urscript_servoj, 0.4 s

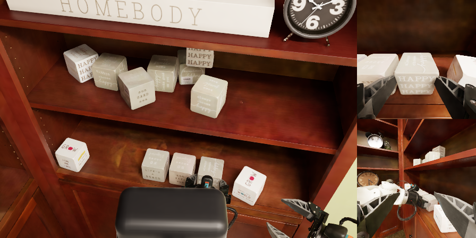R joints -134 -62 126 -114 47 -6 71, 279 -237 190, 58 81 9, 81 -58 0, 85. L joints 83 -91 -41 -93 -20 24 43, 478 -92 50, 91 -17 -38, -19 -98 0, 75. Camera -112 -11 889, 72 2 -70, 3 -100 0
servoj([-2.3302, -1.0811, 2.2018, -1.9975, 0.8204, -0.1127, 1.2336]) # right
rq_move(0) # right
servoj([1.4466, -1.5812, -0.7163, -1.6266, -0.3422, 0.4231, 0.7470]) # left
rq_move(30) # left

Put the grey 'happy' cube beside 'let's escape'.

servoj([1.4474, -1.5797, -0.7163, -1.6202, -0.3422, 0.4137, 0.7430]) # left
rq_move(0) # left
